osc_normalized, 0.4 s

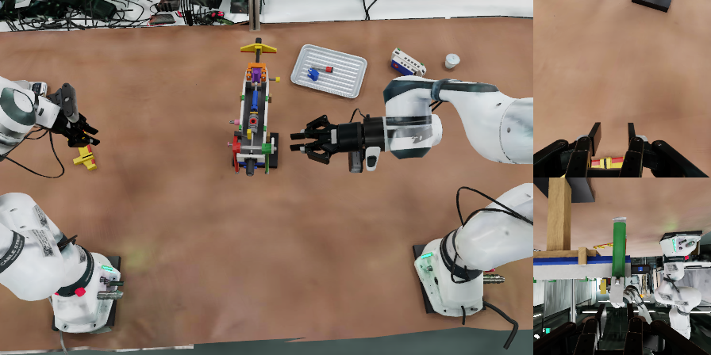R 269 -81 297, 8 97 -24, -100 9 2, 30. L 407 521 136, 9 -48 -87, -96 -28 6, 38. Camera -271 20 1221, 43 -2 -90, -4 -100 0

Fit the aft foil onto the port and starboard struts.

[0.000, 0.000, 0.000, 0.000, 0.000, 0.000, 0.31, 0.088, 0.268, -0.052, 0.095, 0.010, 0.055, 0.14]
